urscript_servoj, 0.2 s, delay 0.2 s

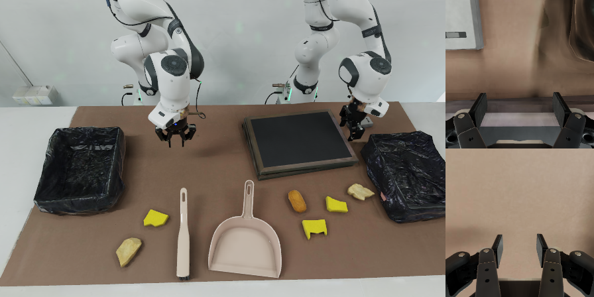R joints 20 1 3 -120 -8 119 21, 501 -213 137, 1 -12 -99, 12 -99 12, 44. L joints 35 -19 -30 -155 -10 138 -79, 385 490 43, -1 5 -100, 99 11 0, 80. Camera 1092 -55 889, -60 1 -80, 2 100 0
servoj([0.3455, 0.0133, 0.0554, -2.0941, -0.1409, 2.0696, 0.3626]) # right
rq_move(126) # right
servoj([0.6070, -0.3400, -0.5205, -2.7036, -0.1785, 2.4138, -1.3770]) # left
rq_move(21) # left

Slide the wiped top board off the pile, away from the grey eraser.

servoj([0.3455, 0.0133, 0.0553, -2.0941, -0.1409, 2.0683, 0.3615]) # right
rq_move(127) # right
servoj([0.5078, -0.3342, -0.5095, -2.6920, -0.3362, 2.3819, -1.3389]) # left
rq_move(22) # left
